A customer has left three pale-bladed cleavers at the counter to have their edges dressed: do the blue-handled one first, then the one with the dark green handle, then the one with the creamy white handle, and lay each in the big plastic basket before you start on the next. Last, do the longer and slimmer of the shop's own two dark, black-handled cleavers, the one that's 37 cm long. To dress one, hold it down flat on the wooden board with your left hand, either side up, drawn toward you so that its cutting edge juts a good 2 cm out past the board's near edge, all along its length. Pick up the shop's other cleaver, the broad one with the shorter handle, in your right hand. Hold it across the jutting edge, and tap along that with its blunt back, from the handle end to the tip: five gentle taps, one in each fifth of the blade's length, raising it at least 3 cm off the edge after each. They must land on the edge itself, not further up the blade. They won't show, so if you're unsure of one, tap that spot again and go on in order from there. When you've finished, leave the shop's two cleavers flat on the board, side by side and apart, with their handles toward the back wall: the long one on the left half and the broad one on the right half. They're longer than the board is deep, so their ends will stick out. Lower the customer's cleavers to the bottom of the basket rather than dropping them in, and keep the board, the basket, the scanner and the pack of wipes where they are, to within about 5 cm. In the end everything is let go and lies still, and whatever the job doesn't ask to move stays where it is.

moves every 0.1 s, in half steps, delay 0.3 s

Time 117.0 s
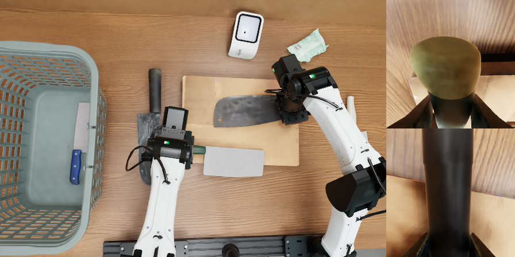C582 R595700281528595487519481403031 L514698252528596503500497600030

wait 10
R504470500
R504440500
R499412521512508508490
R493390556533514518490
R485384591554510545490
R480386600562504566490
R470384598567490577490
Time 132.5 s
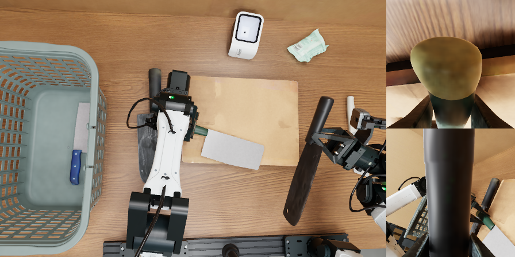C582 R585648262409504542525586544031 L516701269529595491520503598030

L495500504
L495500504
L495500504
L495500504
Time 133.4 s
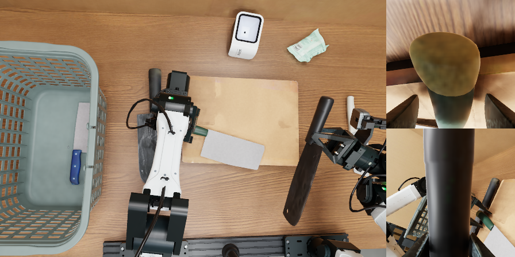C582 R585648262409504542525586544031 L516701269529595491521503598054

L497484508527500587500
L492482510525498577500
L483482515525496572500
L483484521526494561500
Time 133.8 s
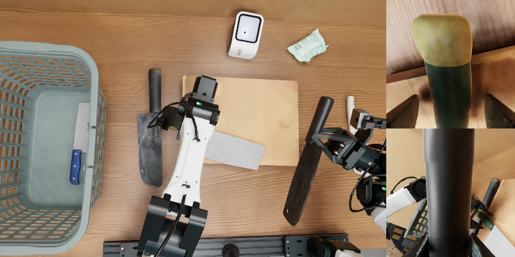C582 R585648262409504542525586544031 L518701268496600498526503596054

L486486517524496553500
L490494516519496535500
L493500514514496520500
L494500511510496511500
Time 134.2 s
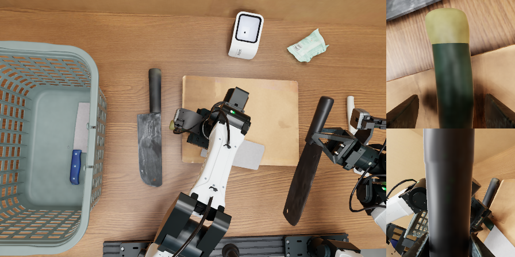C582 R585648262409504542525586544031 L518700267463593507528504596054

L500500509505496506500
L503500505504496505500
L505500506
L506500504
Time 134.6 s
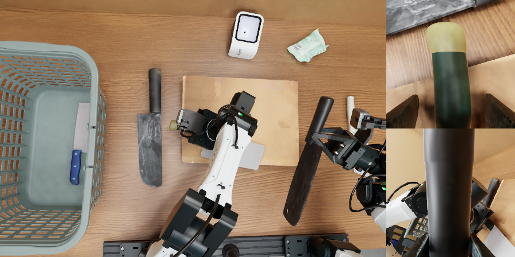C582 R585648262409504542525586544031 L516700268452587511527502596054

L506500504
L506500504
L505500502
L505500502
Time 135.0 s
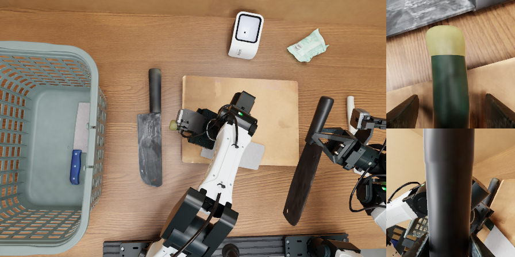C582 R585648262409504542525586544031 L516700269451586512525501597054

L504500500
L504500500
L504500498
L504500498
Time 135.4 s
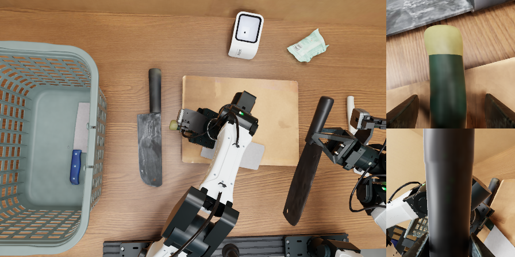C582 R585648262409504542525586544031 L516700269450586512525501597054

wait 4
L502500499499502498460
L502500499499500498460
L500500500499500498467
L500500500499500498471
L500500500499500498471
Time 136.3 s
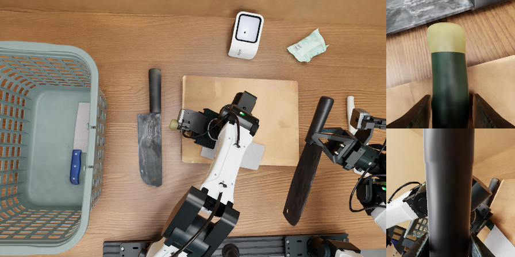C582 R585648262409504542525586544031 L517700269451586512525501597032

L500500500499500498471
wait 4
L498462501
L498424501
L497370508
L497328521514502496490
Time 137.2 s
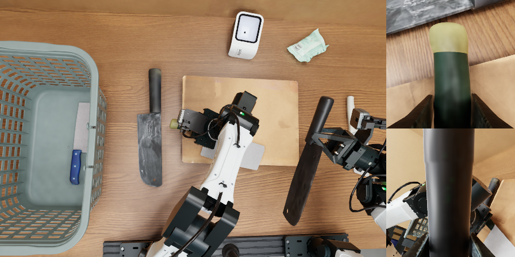C582 R585648262409504542525586544031 L517700269451586511525502597030

L479308536522506485490
L462298542528508474490
L433302551531512468490
L415312555535518466490
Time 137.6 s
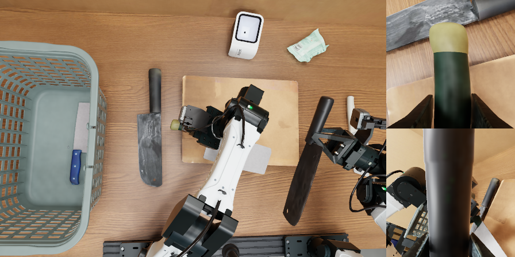C582 R585648262409504542525586545031 L517686268451587505526509596030

R501502522490506502490 L406322550539528471490
R500504544478512504490 L403328543541534474490
R505512586456524505490 L401324535548540484490
R504524622437534507490 L402318530553540491490
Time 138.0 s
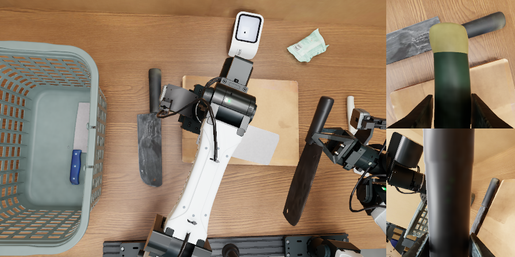C582 R585648262409504542524586544031 L508660278468593519528491595030

R504546637424544502490 L399316510554542503490
R505558639418550498490 L398316499558540511490
R504566622419552491490 L397318482557538524490
R503570611422552488490 L398318470556536531490
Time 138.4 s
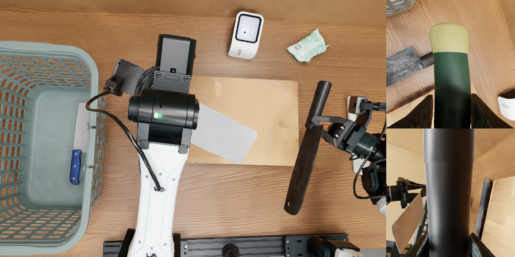C582 R585649274414514549526595518031 L490640286483590541539468586030

R504574589424552483490 L399320452554536545490
R506576574426552477490 L399322443553536553490
R509574553431550470490 L400346432542536567490
R511570539436548466490 L402376426529536577490
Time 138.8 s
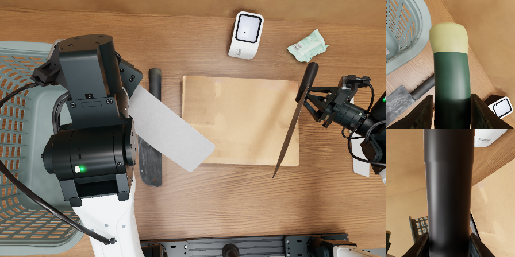C582 R585659291429545554529589465031 L471619288484575564555453569030

R514562520441546459490 L408422439511538585490
R518556509444542455490 L413456450497538588490
R523548494450540448490 L412490463485538586490
R528542485453536442490 L409506470478538585490
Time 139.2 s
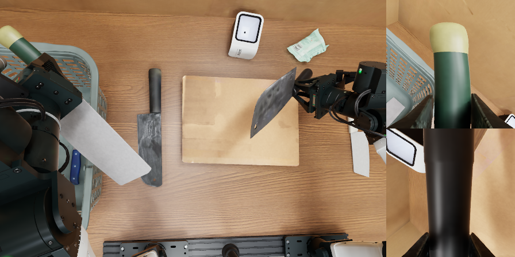C582 R585671295451577541529559425031 L451598281476553581578460549030

R537540470456532434490 L407530470472536583490
R541540461457528427490 L403550477472536581490
R543560451458518425490 L435572479475528560490
R545576446459512426490 L468568479484520541490
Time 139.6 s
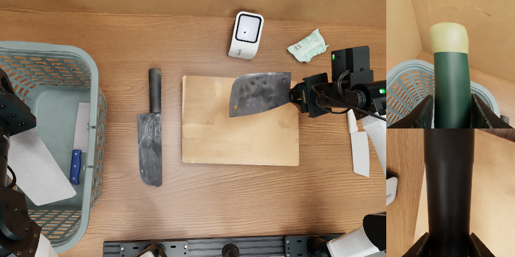C582 R588676290481597518526522406031 L433600277470550581593498536030

R537592461469506444490 L500524480494514525490
R532598474477502460490 L513470476505508520490
R526586484486502475490 L512432474514502520490
R523582483489500481490 L510432473515500517490
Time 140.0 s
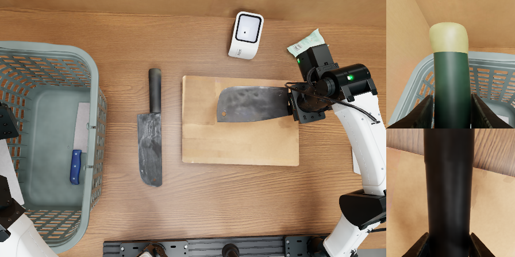C582 R591683281514599493521491403031 L421620277470556577595523520030

R518562483488500484490 L508442474511498515490
R518544481489498485490 L507450477510498511490
R515532484490498487490 L504458480509498509490
R515530484490498487490 L500470487505498506490
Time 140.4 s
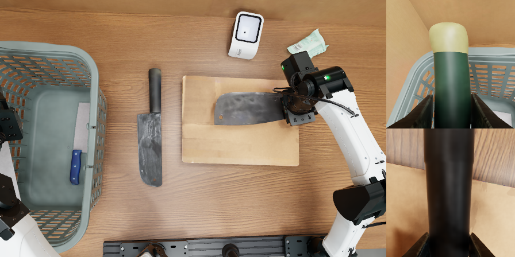C582 R593692280521597490518486403031 L422620277470555578595527517030

R515528484490498487490 L499488494
R514528487491498486490
R512528488492498488490 L496504502
R508520490494498492490 L496504502
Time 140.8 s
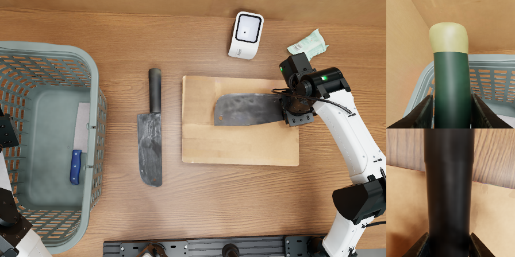C582 R593693280522597489518485403031 L423613274468550581593530519030

R505510496 L496504502
L498504501
L496502502
L496502502
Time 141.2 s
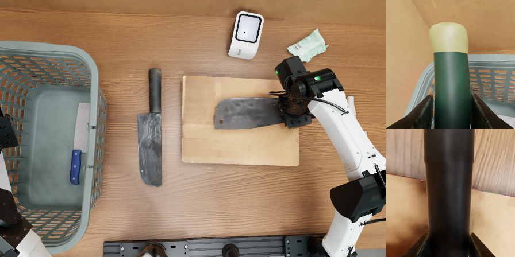C582 R595697278527595486518481404031 L423613274468550581593530519030

L496502502
L496500502
L496500502
R500510500 L492522506497500497490
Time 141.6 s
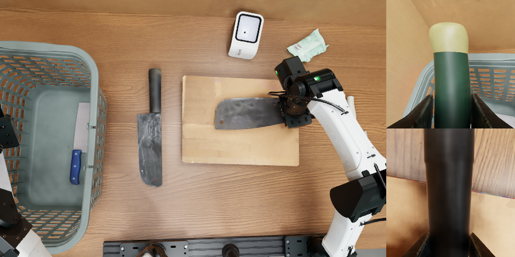C582 R595697278528595486518481404031 L423613274468550580593530519030

R499520498 L490544511493500494490
R500524496 L483590517483500488490
R500522496 L480632523475500483490
R500512496497500499534 L479674521468502478490
R501506497498500501534 L482692519464502475490
R501500497498500501527 L491694509464502475490
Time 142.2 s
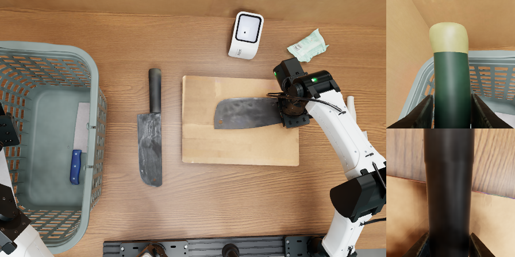C582 R595700278528595487518481403031 L421618275469553579594529518030

R497500499 L496688502466502474490
R494474501 L506686495469502475490
R488446503 L511686490469502475490
R490426516502494508506 L515690489471500476490
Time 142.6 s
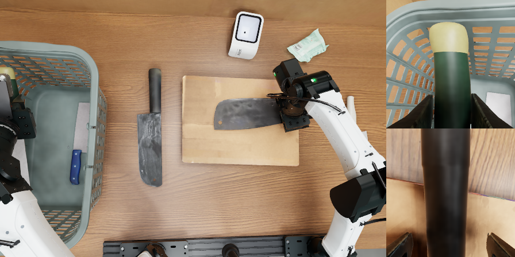C582 R595700278529595486518481404062 L418646278478570568597519512030

R492426526502488514506 L516690488471498476490
R546456538503458530500 L507684492477496484490
R600488549504430542500 L501674497482494491490
R652502533509408542500 L505648496489494494490
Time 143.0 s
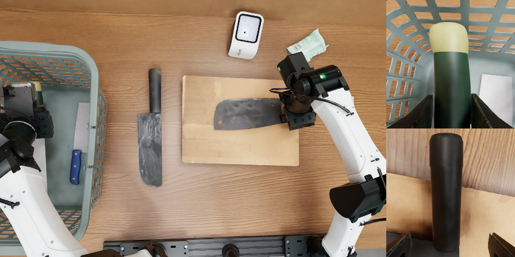C582 R594689279528595489519483403066 L418674278487581557599510510030

R669488517519392537500 L513626490490496493490
R655478492531378523500 L520598486490498492490
R644482477538370511500 L521582488491498491490
R636488455540368492500 L523560487492498493490
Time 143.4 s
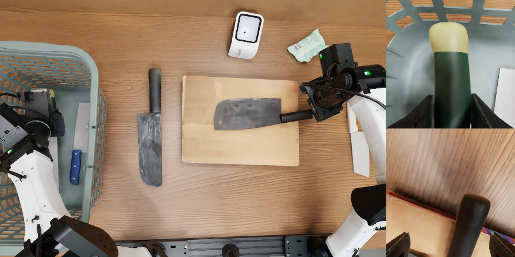C582 R612689288512599501545496411066 L415697279487584553599509511030

R632490443546368476500 L523544487492498493490
R614490432543378465500 L522534485492498493490
R593486430540388457500 L521532488494498492490
R543488456525418469500 L521532488494498492490
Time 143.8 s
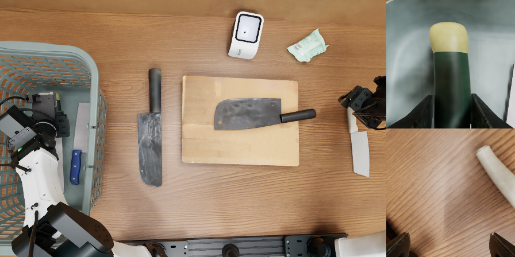C582 R641688286503596528584513448066 L415705279487585552599509511030

R505490478514444483500 L523532487494498492490
R488492497508466494500 L519528489495498494490
R485490500507478501500 L512518492496498495490
R489490501507486501500 L506508499
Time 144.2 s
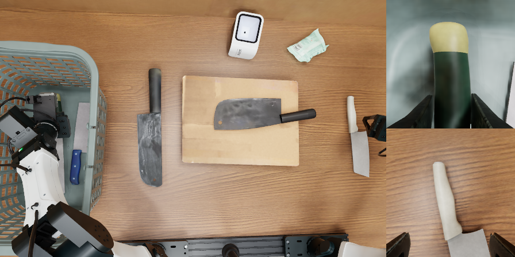C582 R658687276505589545599500490066 L416706278487585551599508511030

R489490501506490504500
R491490500506494504500
R494494501 L503500503
hold
